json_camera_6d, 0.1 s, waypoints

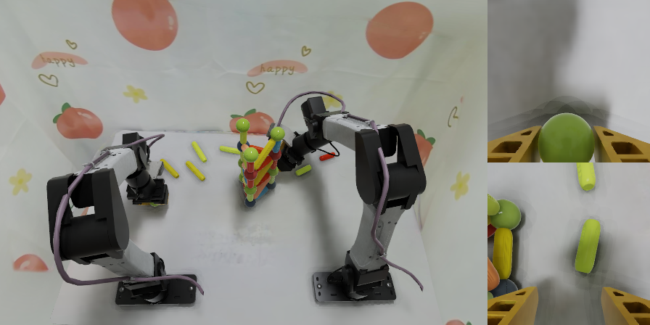R 105 -13 918, -61 35 71, 34 -70 63, 45. L -262 113 877, 4 52 85, 100 -2 -3, 32. Camera 829, -1 -52 -85
{"right": {"position": [0.105, -0.013, 0.918], "rotation": [-0.720, -0.622, -0.308, 0.336, -0.700, 0.630], "gripper": 0.045}, "left": {"position": [-0.262, 0.113, 0.877], "rotation": [-0.003, -0.854, 0.521, 0.999, -0.024, -0.033], "gripper": 0.032}}

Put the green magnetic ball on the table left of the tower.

{"right": {"position": [0.088, -0.037, 0.924], "rotation": [-0.710, -0.620, -0.334, 0.360, -0.727, 0.585], "gripper": 0.044}, "left": {"position": [-0.264, 0.120, 0.878], "rotation": [-0.019, -0.845, 0.535, 1.000, -0.026, -0.005], "gripper": 0.027}}
